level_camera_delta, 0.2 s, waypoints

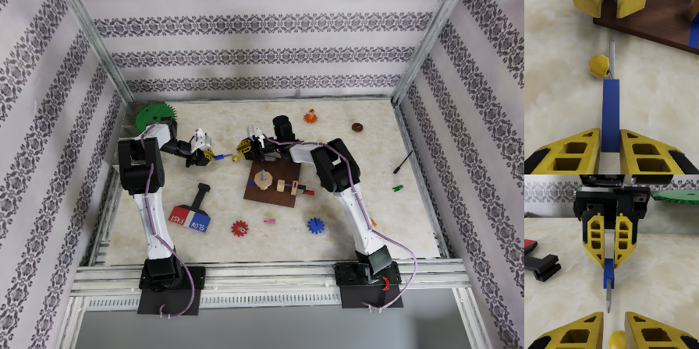R -91 888 614, -98 13 -12, -12 4 99, 13. L -198 908 596, 80 60 6, 12 -6 -99, 10. Camera 957, -1 87 50, 100 1 0

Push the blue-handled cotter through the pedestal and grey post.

R512496501501505497533 L501499490502503502490
